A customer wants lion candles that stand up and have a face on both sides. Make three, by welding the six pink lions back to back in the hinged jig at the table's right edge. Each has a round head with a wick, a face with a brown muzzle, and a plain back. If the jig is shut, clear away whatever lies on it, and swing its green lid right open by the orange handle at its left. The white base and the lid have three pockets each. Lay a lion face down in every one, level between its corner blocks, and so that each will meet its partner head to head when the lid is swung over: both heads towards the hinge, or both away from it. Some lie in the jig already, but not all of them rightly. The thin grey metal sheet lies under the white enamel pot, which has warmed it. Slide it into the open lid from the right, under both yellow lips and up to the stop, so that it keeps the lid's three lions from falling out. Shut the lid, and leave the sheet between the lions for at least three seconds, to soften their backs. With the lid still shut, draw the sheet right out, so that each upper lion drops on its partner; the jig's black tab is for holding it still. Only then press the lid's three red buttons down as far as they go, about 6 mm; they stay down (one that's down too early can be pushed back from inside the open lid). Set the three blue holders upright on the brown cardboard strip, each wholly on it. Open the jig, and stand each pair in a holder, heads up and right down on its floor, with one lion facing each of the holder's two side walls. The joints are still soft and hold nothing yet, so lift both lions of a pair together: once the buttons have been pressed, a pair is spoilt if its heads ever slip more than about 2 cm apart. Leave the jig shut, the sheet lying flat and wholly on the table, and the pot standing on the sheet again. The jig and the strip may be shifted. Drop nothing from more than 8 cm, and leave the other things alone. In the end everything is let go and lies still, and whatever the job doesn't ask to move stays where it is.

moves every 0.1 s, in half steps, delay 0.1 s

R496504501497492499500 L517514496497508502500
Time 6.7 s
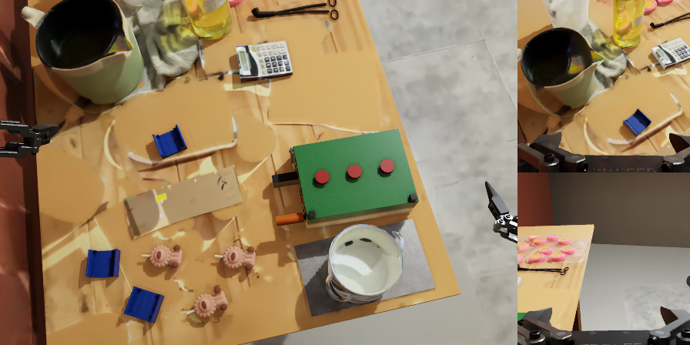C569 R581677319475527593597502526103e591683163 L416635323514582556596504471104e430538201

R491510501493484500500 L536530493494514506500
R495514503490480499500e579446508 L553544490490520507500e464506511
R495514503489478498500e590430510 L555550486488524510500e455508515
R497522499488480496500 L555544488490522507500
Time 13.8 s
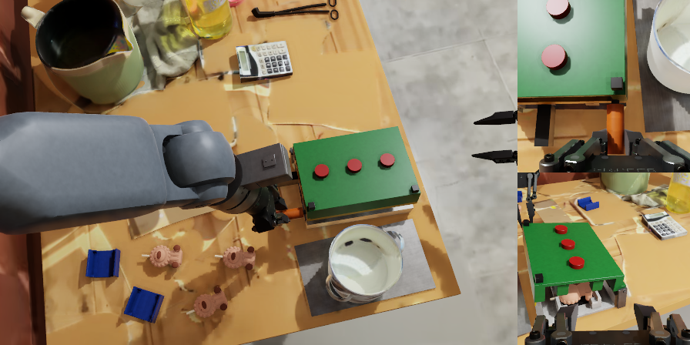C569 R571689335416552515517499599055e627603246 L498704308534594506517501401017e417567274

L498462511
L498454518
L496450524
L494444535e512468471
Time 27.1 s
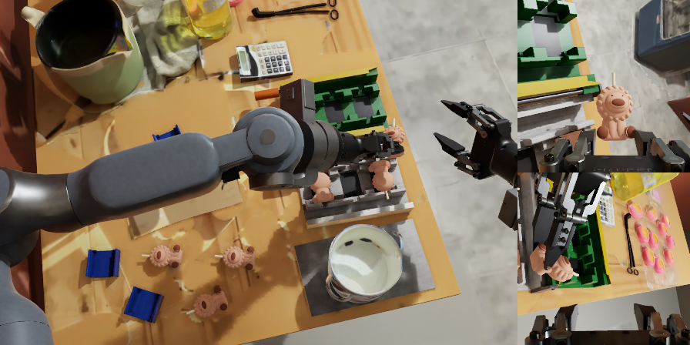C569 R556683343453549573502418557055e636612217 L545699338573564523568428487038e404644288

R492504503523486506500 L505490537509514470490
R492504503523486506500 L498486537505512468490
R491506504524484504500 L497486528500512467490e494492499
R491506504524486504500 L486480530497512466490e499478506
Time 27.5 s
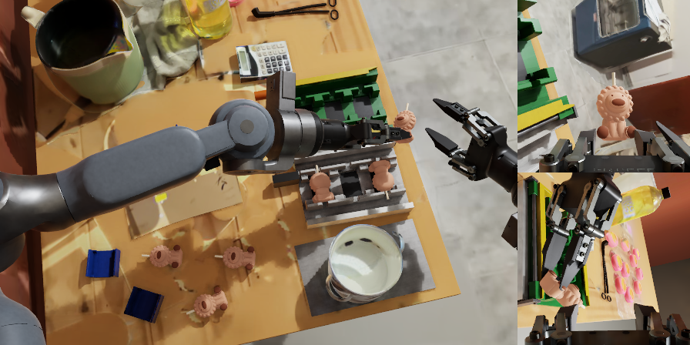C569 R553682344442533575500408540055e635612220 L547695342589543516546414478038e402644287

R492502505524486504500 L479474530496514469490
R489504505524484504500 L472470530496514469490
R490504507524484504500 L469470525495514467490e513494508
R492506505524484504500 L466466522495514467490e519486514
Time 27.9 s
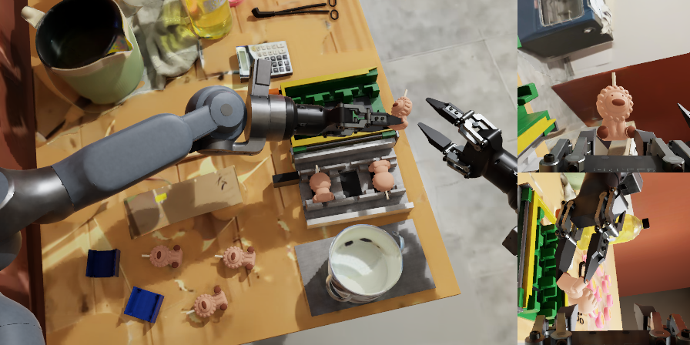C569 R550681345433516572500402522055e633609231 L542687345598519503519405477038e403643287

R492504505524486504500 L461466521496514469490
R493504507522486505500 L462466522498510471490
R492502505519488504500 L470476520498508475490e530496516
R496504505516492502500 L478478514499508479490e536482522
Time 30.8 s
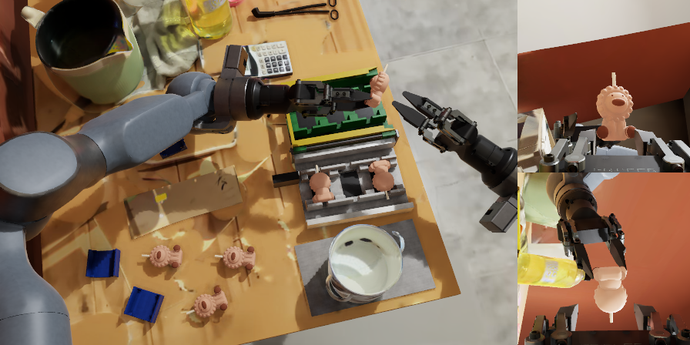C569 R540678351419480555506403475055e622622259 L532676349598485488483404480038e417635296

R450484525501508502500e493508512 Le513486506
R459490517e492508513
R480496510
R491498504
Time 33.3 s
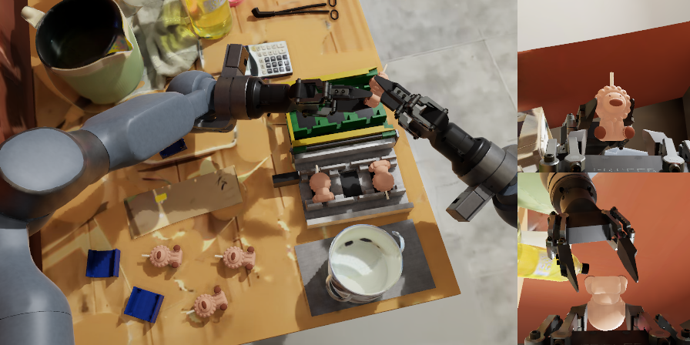C569 R531675356421480559505404474035e621621261 L531676348598485487482404480056e418633296

R523506506497498481490 L429516505504502507500
R511514510494498468490 L429518494509506513500
R502502506496498479490 L455506496508504509500
R499504506496496479490 L465504487511510514500
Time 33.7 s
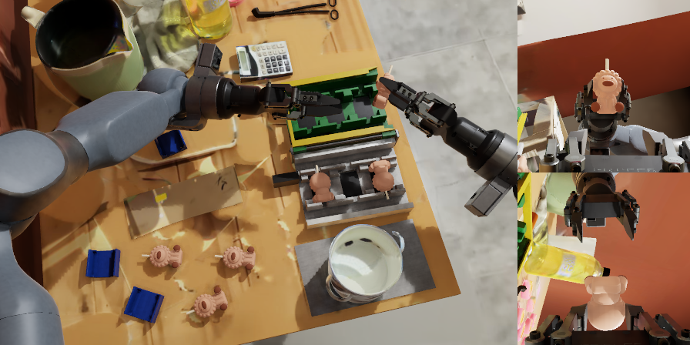C569 R534677357419494558490403477035e623616258 L517679348598491484488404477056e414630295

R496520505494494468490 L466512470516518525500e498446501
R499512510494494466490 L455506472520518527500e494432499
R498512508493494464490 L455508467520518527500
R498514508493496464490 L457512463520520527500
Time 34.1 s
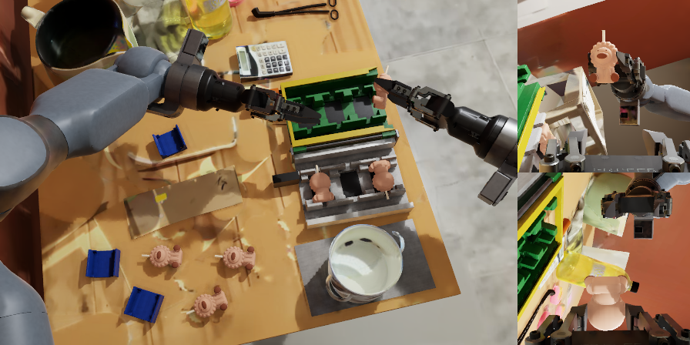C569 R534682358418519554467407482035e622608257 L509682341595513471502406465056e412620294

R494512509494494466490 L460510464520520527500
R493514507493494464490 L459508467519520526500
R497514509493494464490 L458512465520520527500
R495512508494492466490 L457512463520518527500
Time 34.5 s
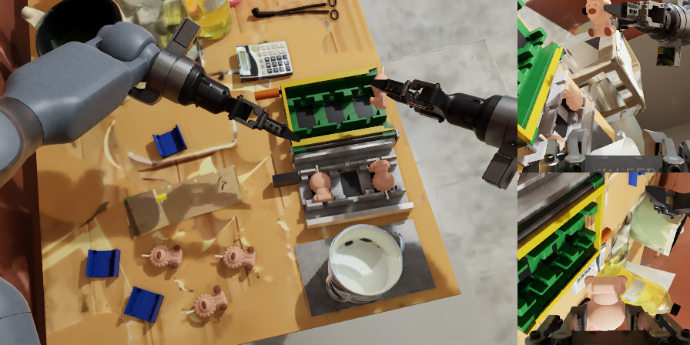C569 R533686360424542550445418486035e619599258 L500686334584537461515414451056e412607293

R497516509493494464490 L459508462520518527500e514422484
R498516511493494464490 L459510462519520529500e522422486
R497514509493494464490 L459514460519522529500
R500516512493496464490 L459512462520520527500
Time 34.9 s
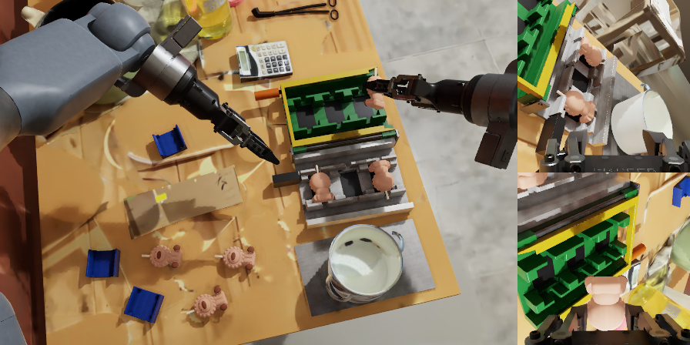C569 R532691361436564543426434487035e612590262 L491689327569559457524426436056e414593289

R499514513493494464490 L458512461520520527500
R499516513493494464490 L458510458521522525500e526424471
R502514513493494464490e445470533 L453514454522522524500e526424466
R500516512493494464490e441472534 L448516450524522522500
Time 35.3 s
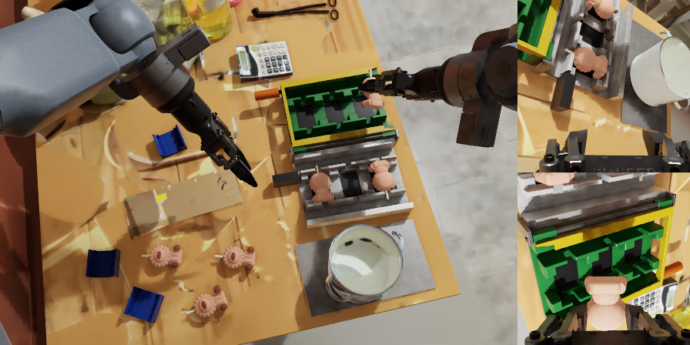C569 R533696362454581536411456487035e600582269 L482692319549577460526443422056e416580283

R496512517494494466490 L447516448525522520500
R495512515493494464490 L449516447524522518500
R498512516493496464490 L448516446525522520500
R498512516493494464490 L448516446526522519500
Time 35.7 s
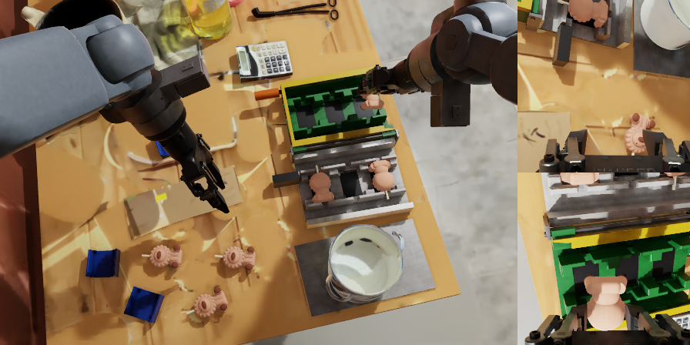C569 R532699364473591530404476486035e588578275 L471696312533589469521461410056e416569275

R500514514493494464490 L450514444525522517500
R502514513496496472490 L450516444524522518500e501452447
R499510510497498481490 L453514447521520517500e504458452
R504506507498500489490 L472510461512514511500
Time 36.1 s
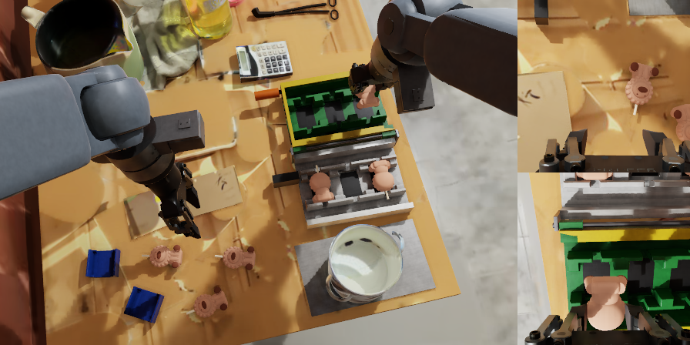C569 R532702366494597525401499483035e573576281 L459700302514598485509483402056e415559264

R502500506 L478508469511512510500
R504500502 L474508474514512510500
Re514510503 L476506470511510510500
Re516510502 L479506475510508508500
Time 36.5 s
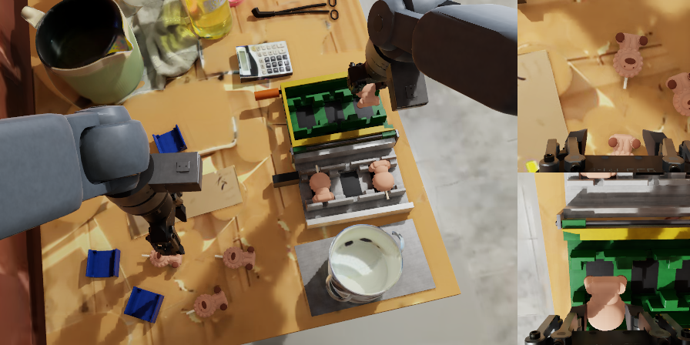C569 R532702366496597525401501483035e571576282 L454702297507599492502492400056e416555259

L486504483508506505500
L490504485505504504500
L491504489505504504500
L491504489505504504500
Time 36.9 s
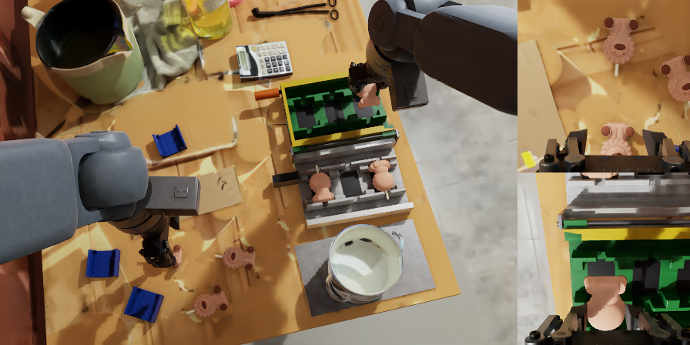C569 R532702366496597525401500483035e572577282 L451703294503600497499497400056e416553256

L491502489505504504500
L490502488505504504500
Re511508502 L489502490504504502500
Re513510501 L493502493
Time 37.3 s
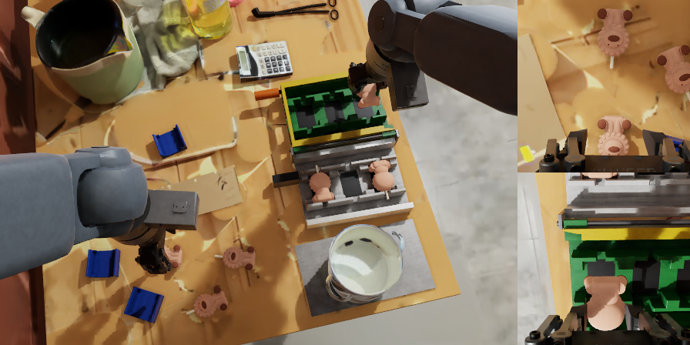C569 R532702366496597525402501483035e573578282 L449703292500600500496500400056e416552255

hold
hold
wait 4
R502522503
R505544504
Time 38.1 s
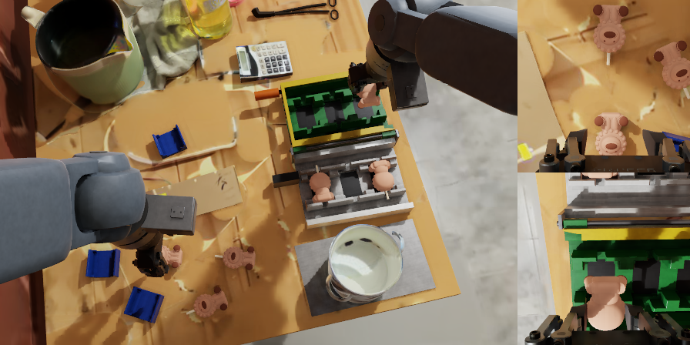C569 R532703367496597525402501483035e574580283 L449703292501600501496501400056e415552254

R504550499
R506542501
R502536503
R501534502
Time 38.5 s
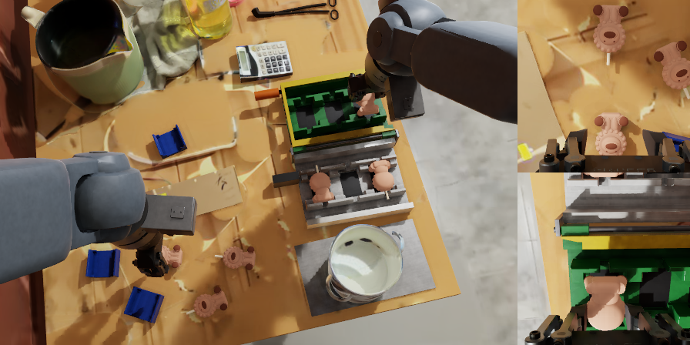C569 R533712367496597525401500483035e574584286 L449703292501600501496501400056e415552254

R500522500
R502508499
R502502499499500498514
R500502500501500497509
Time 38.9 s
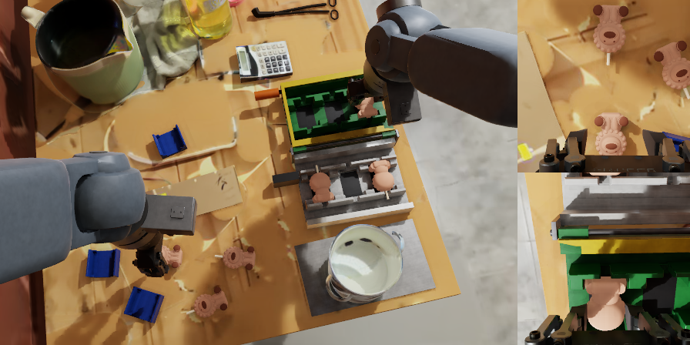C569 R533715367496597525401500483036e574586287 L449703292501600501496501400056e415552254

R500500500500500500507e507504500
Re509506499
hold
hold
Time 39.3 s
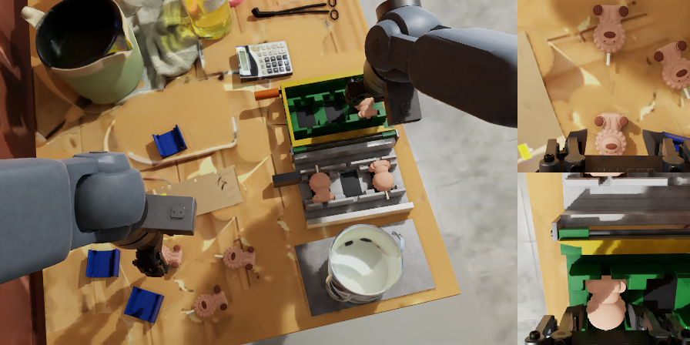C569 R533715367496597524401500483043e574586286 L449703292501600501496501400056e415552254

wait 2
R500474500
R500448500
R489428486
R480430465
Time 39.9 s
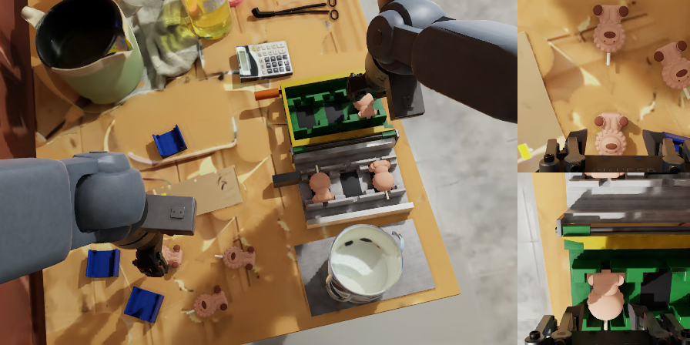C569 R533706366497597525401501483043e575582284 L449703292501600501496501400056e415552254

R470462443
R469492434
R468508425
R476502449
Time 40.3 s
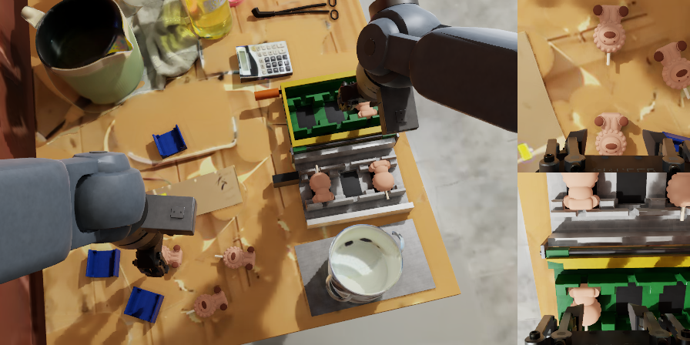C569 R527702354496597525401501483043e576575279 L449703292501600501496501400056e415552254

R475500450e513494491
R472502442e515496490
R463506429
R475504447
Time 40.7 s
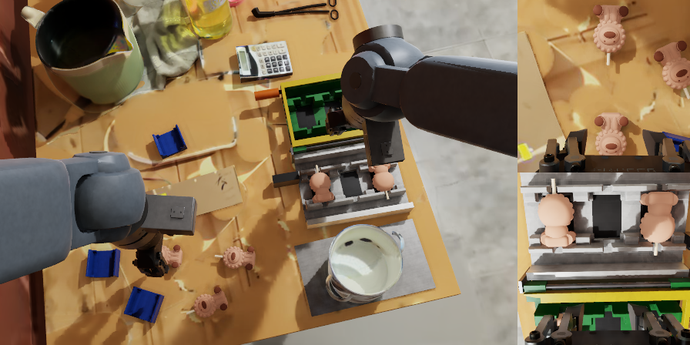C569 R522703345496597525401501483043e577573278 L449703292501600501496501400056e415552254

R476502449
R474502445
R473502444e506500498
R479502454e510506501
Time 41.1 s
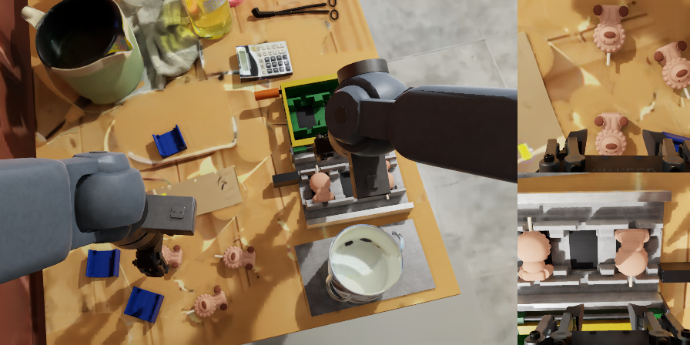C569 R517703333497597525401501483043e577571276 L449703292501600501496501400056e415552254

R483504466
R486504471
R489502476
R490502478
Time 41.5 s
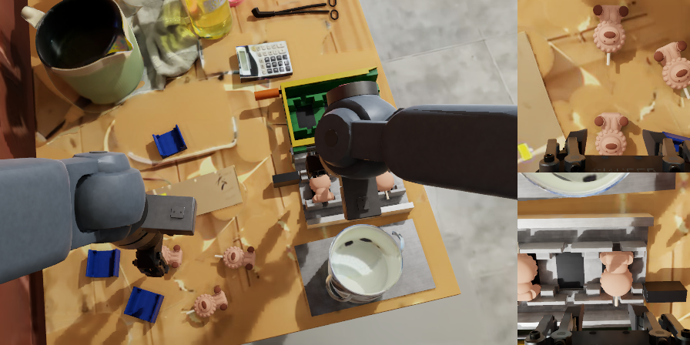C569 R514704328496597524401500483043e578571276 L449703292501600501496501400056e415552254

R492500484e508508502
R492500484e509510503
R492502484
R494502483
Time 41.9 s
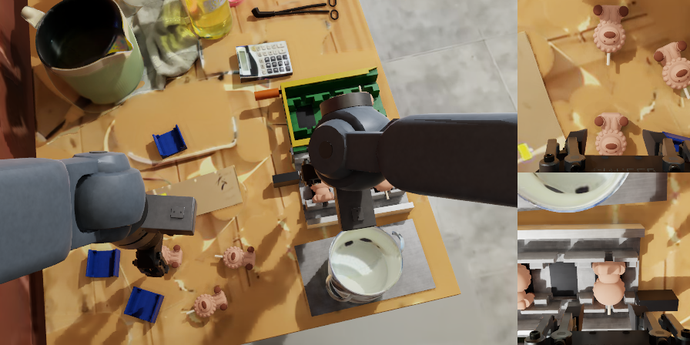C569 R513704325496597525402501483043e579572276 L449703292501600501496501400056e415552254

R494500487
R497500492
Re504506502
hold
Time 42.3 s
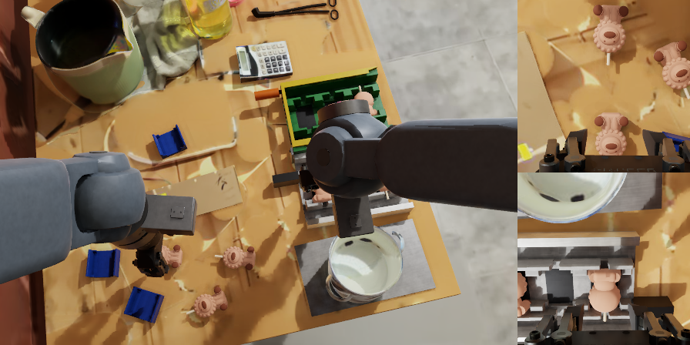C569 R512704323496597525402501483043e579572276 L449703292501600501496501400056e415552254

hold
hold
hold
R498518508502498499500
R496538519
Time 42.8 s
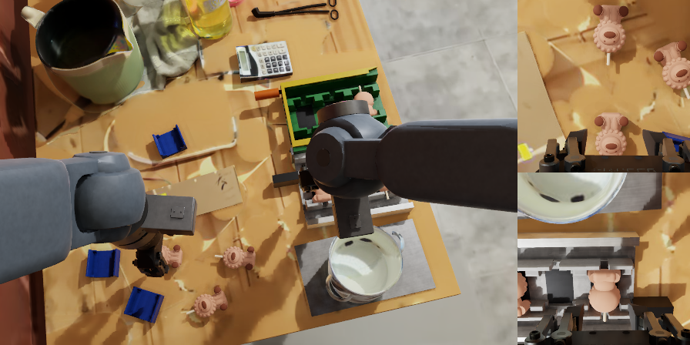C569 R512704324496597525402501482043e579573277 L449703292501600501496501400056e415552254

R496548517
R502546513
R502540506e503538522
R501538502e506538520
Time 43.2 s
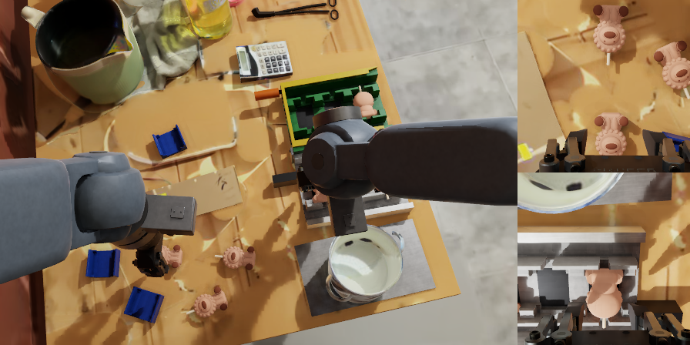C569 R511714327497597525402501481043e577579282 L449703292501600501496501400056e415552254

R499522498
R500506500
R499498503500500500460
R499498503500500500460
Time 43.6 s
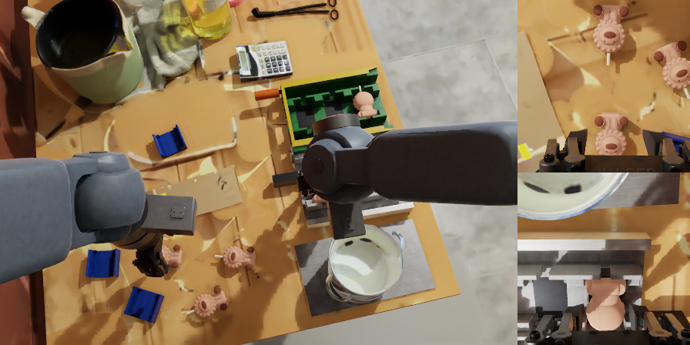C569 R511717326496597525402501482035e577582284 L449703292501600501496501400056e415552254

R499498503500500500466
R499498503500500500465
R499498503500500500465
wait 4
R498478501
R498456501
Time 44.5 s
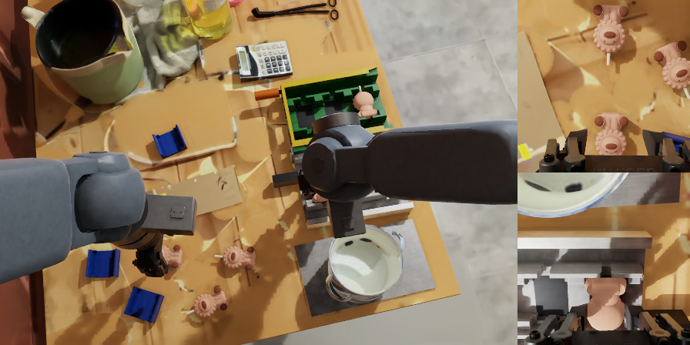C569 R511715326497597524402501482036e578581282 L449703292501600501496501400056e415552254

R499428506
R500414507
R492438539e510484486
R489470564e495510510
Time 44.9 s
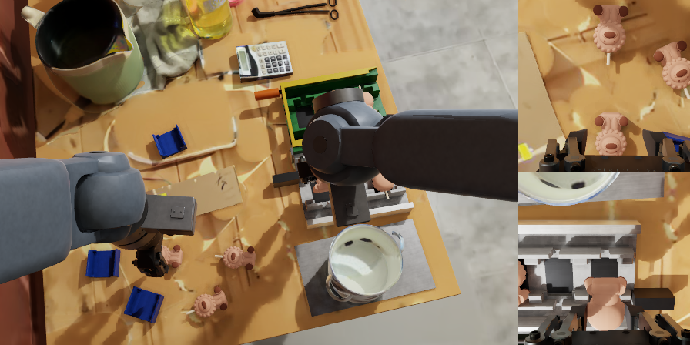C569 R510701329496597524402501481036e579576279 L449703292501600501496501400056e415552254

R494492554
R491500556
R488506565
R487506573
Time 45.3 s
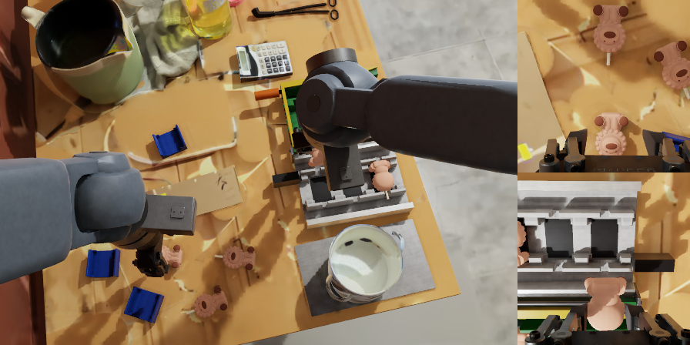C569 R509701341497597524402501481036e577579282 L449703292501600501496501400056e415552254

R488506570
R490506561e488536525
R492504550e493536522
R493504540
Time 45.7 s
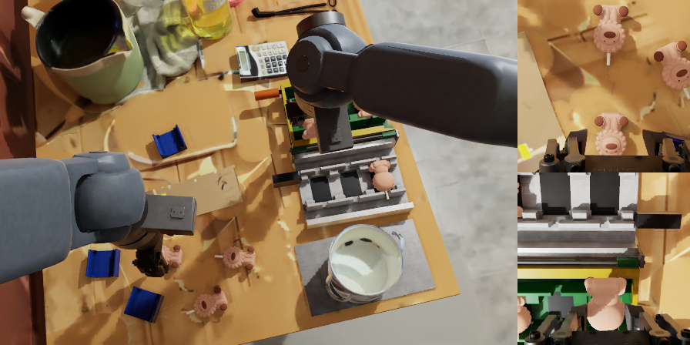C569 R507701353496597524402501482036e573584286 L449703292501600501496501400056e415552254

R495504532
R495502525
R497502521
R496502519e502522511
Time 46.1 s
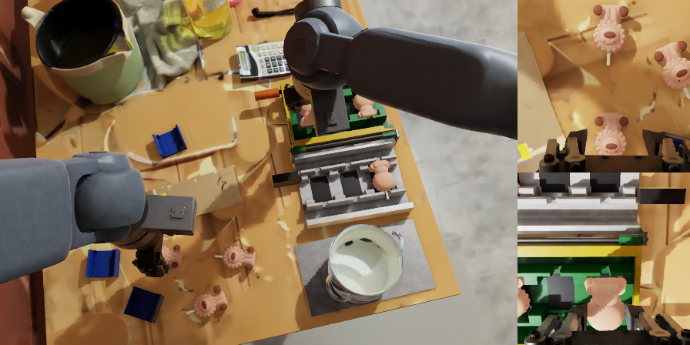C569 R506702358497597525402501482036e571587288 L449703292501600501496501400056e415552254

R495504515e504524509
R497504514
R501502516
R499502513
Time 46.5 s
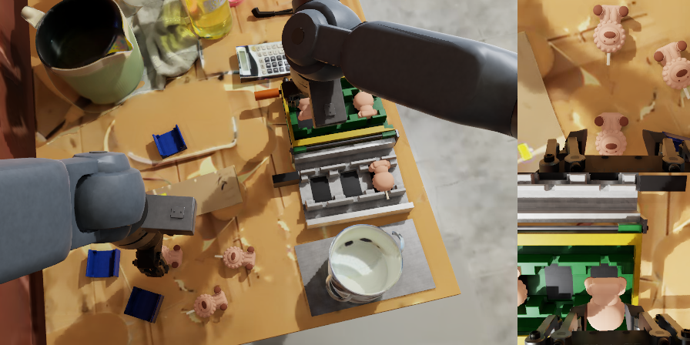C569 R506702361497597525402501482036e571590289 L449703292501600501496501400056e415552254

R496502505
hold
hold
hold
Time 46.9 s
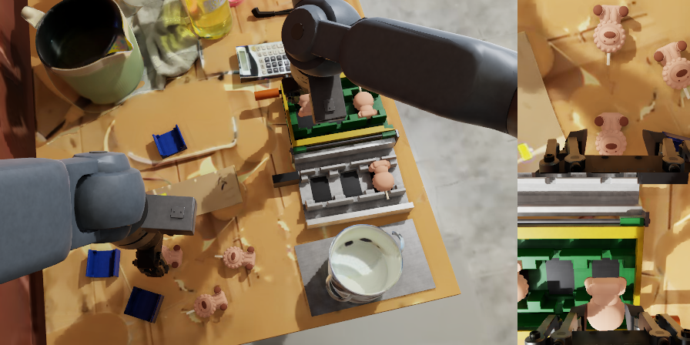C569 R505702362497597525402501482036e570591290 L449703292501600501496501400056e415553255

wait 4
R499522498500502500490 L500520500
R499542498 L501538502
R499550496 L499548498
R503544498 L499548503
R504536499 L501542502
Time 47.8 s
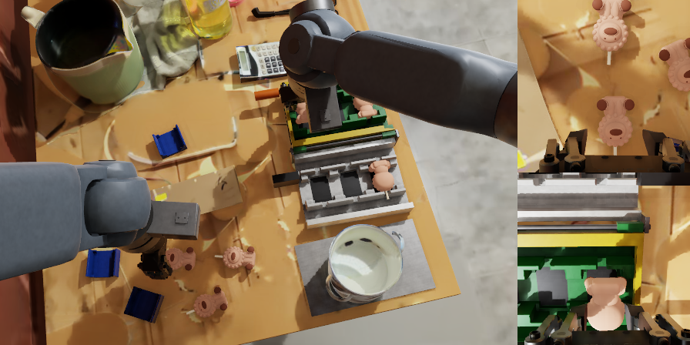C569 R504710362496597525402501482036e570594291 L449712292501600501496501400056e416556261

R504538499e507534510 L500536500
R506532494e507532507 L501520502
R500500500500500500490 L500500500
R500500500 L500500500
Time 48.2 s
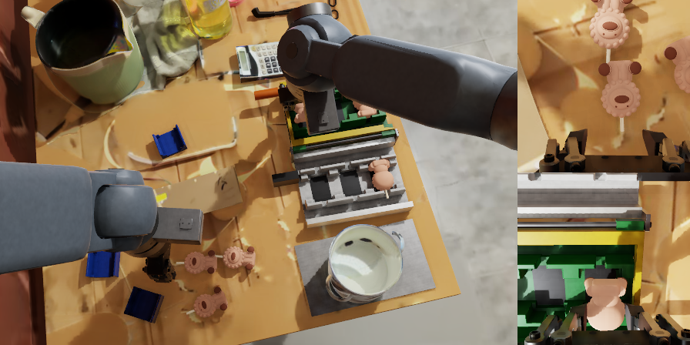C569 R504709363496596527402501482036e570596292 L449716292501600500496500400056e416560266

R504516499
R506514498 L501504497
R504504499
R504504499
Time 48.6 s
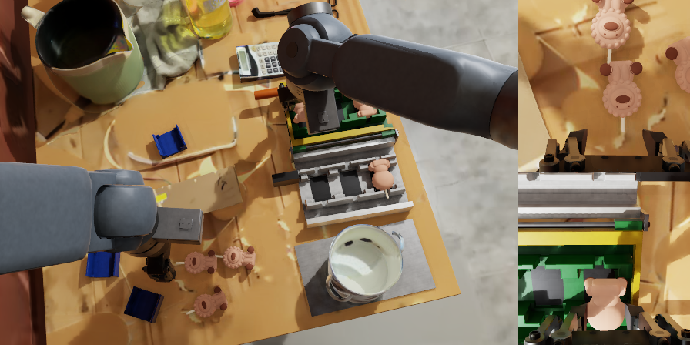C569 R503710363496596526402500482036e570596292 L449717292501600501496501400056e416559264

R504504499
R504504499
R504504499
R504504499
R504504499
R508502497 L503476501
R511500495 L504452499
R511500495 L531450499500496500500
R511498495 L554462496500494500500
R508498495 L559470492500496500500
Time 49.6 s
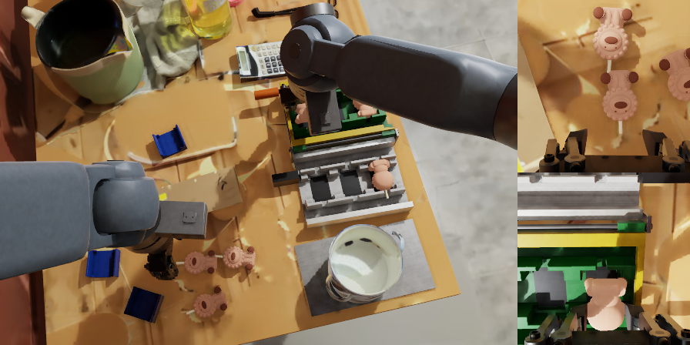C569 R504710362496596526402500482036e571596292 L455708291501600500498500400056e418555261

R507498496e514510500 L534482494
R503496501e514510500 L528486496501498502500
L531486496501496502500
L532486498
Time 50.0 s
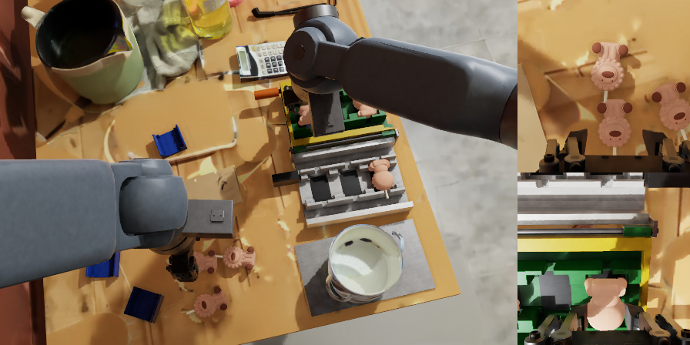C569 R506711362496596526402501482036e572597292 L462705290500600501500501400056e421553260

R500496500 L521492499500498500500
R500502500 L508496502
R500510500 L502498503e511494498
R500514500 Le509494496
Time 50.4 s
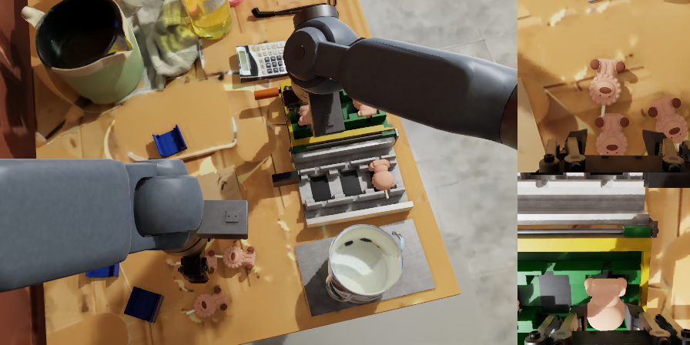C569 R505711362496596526402501482036e572598292 L465704290500600500501500400056e424553260

R502514499 L499496503
R502510499e507516503 L499496503
R502512499e507518503
R500512500
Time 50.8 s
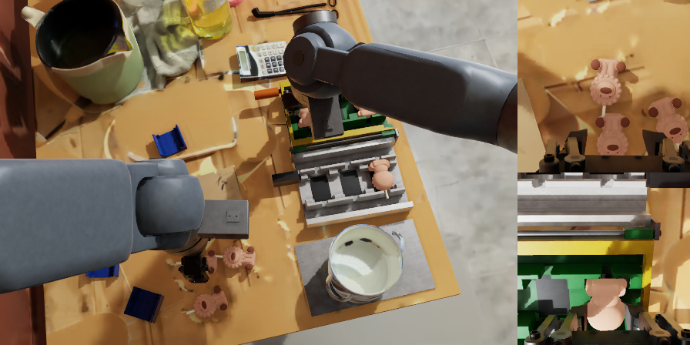C569 R505714362496596526402501482036e573600292 L465704290500600501501501400056e425552260

R502510499
R502506499
hold
hold
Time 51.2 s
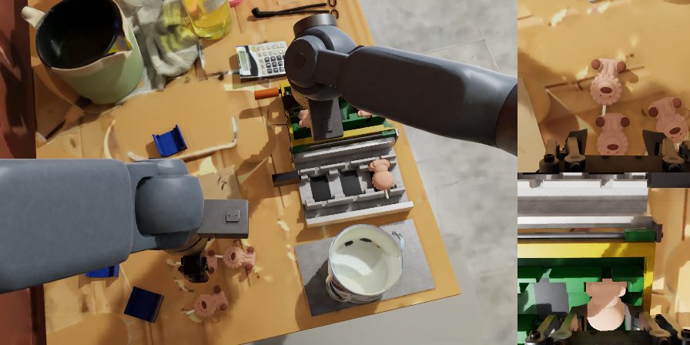C569 R505715362496596526402501482036e573601293 L465704290500600501501501400056e425553261

hold
L500520500
L501540502500498500500
R500500500502500499514 L498550497
R500500500500500500509 L499550498
R501500497500500500507 L499544498
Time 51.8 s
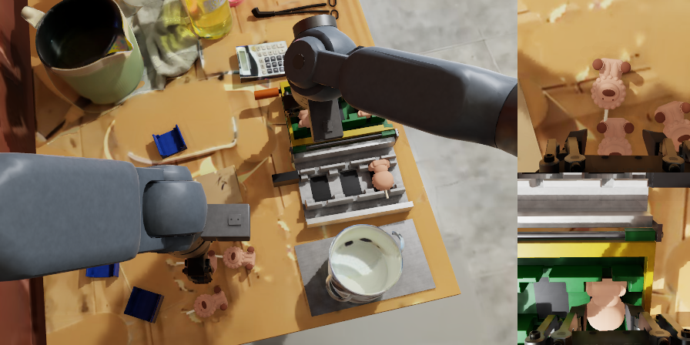C569 R506715362496596526402501482043e573601293 L465712291500600501502501400056e426557267

L501538497
R498478501 L499520498
R498458501 L499508498e487512509
R498434501 L500502500500498500460e483508504
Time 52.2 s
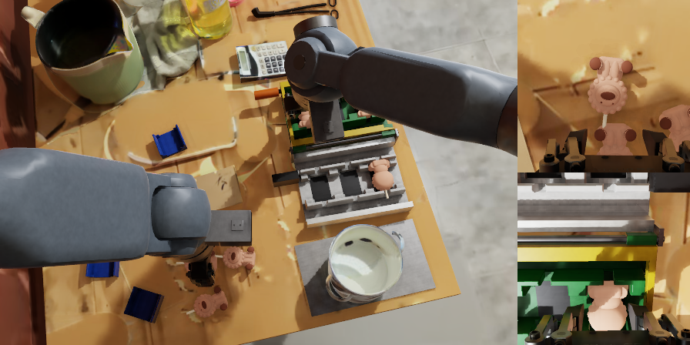C569 R506714361497597526402501482043e574600292 L465717290500600500502500400056e427560271

R498422497 L502502499500500500460
R499434498 L502502499500500500460
R503450491506498517500e564486470 L500502500500500500465
R509458480510496534500 L500502500500500500465
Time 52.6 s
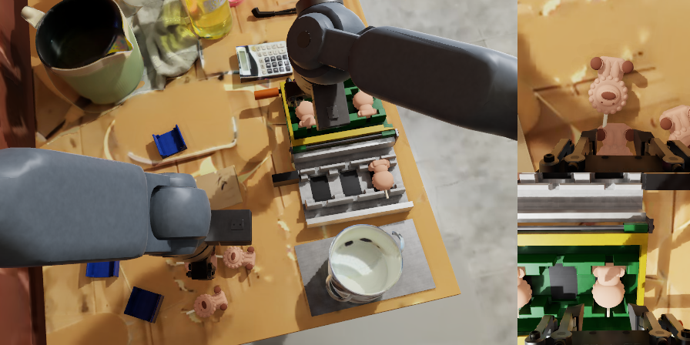C569 R506702361494596527402499482043e578594288 L465717290500600500503500400035e425561271

R519458471512496540500 L500502500500500500465
R514458462513494539500
R514458460512494537500 L500474500
R513458461512494537500e595516422 L500448500
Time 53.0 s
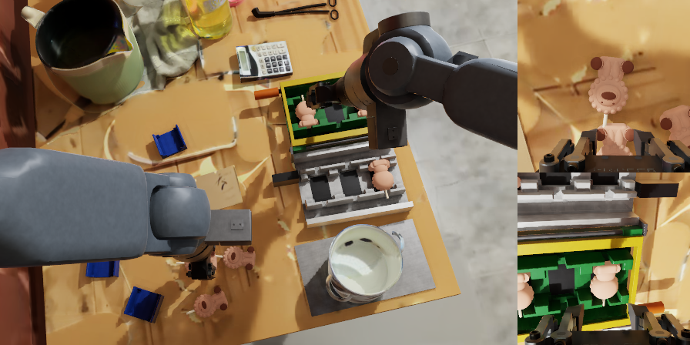C569 R512693355465587536407472477043e604598274 L465715290500600500503500400035e424560269

R513460468511496536500e576518427 L510430508499500496490
R516468470510496530500 L518430510497498492490
R512472478508496523500 L518440517497496492490
R511474476506498524500 L529448526494492487490e496482472
